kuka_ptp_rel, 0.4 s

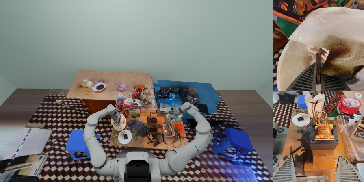R joints 71 -63 -155 -73 59 16 66, 500 -321 298, 4 57 -82, 100 -9 -1, 119. L joints -40 39 119 -77 -90 57 -3, 547 250 104, 10 0 -100, -65 -76 -6, 9. Camera -69 18 1460, 65 -2 -76, -1 -100 2

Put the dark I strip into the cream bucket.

R: GRIP(119.8)
L: PTP_REL {A1 2.10, A2 -1.25, A3 0.29, A4 2.26, A5 0.89, A6 -1.71, A7 -0.61}
L: GRIP(5.6)
